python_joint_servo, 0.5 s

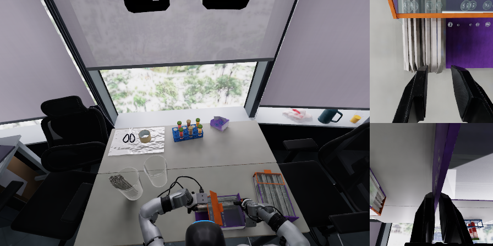R joints -47 -101 47 -25 -54 -38 33, 256 -234 81, 46 2 -89, -3 100 1, 5. L joints -84 42 -65 -12 -47 68 -38, 252 0 67, -1 -38 -92, -100 -1 2, 24. Camera -48 46 1020, 69 -1 -72, -4 -100 -3
right.servo_j([-0.824, -1.757, 0.813, -0.441, -0.942, -0.665, 0.578])
right.gripper.move(0.005)
left.servo_j([-1.471, 0.725, -1.134, -0.209, -0.815, 1.191, -0.671])
left.gripper.move(0.024)

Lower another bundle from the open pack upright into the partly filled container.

right.servo_j([-0.833, -1.750, 0.813, -0.427, -0.930, -0.683, 0.605])
right.gripper.move(0.000)
left.servo_j([-1.389, 0.630, -1.191, -0.114, -0.750, 1.126, -0.602])
left.gripper.move(0.000)
